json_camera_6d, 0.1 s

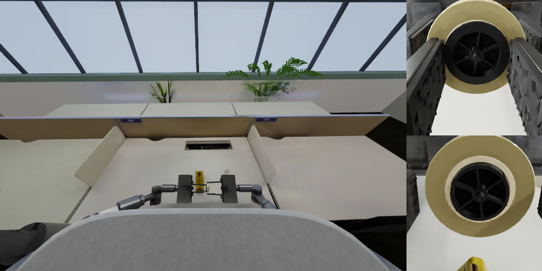R 37 343 741, -100 0 0, 0 -91 42, 60. L 11 343 740, 100 0 1, 1 91 -41, 30. Base. Camera 903, 0 -74 -68
{"right": {"position": [0.037, 0.343, 0.741], "rotation": [-0.003, -0.417, -0.909, 0.004, -0.909, 0.417], "gripper": 0.060}, "left": {"position": [0.011, 0.343, 0.740], "rotation": [0.006, -0.412, -0.911, 0.007, 0.911, -0.412], "gripper": 0.030}, "base": [0.000, 0.000, 0.000]}

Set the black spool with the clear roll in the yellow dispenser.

{"right": {"position": [0.034, 0.340, 0.737], "rotation": [-0.046, -0.416, -0.908, 0.002, -0.909, 0.416], "gripper": 0.060}, "left": {"position": [0.014, 0.342, 0.738], "rotation": [0.003, -0.412, -0.911, 0.008, 0.911, -0.412], "gripper": 0.025}, "base": [0.000, 0.000, 0.000]}
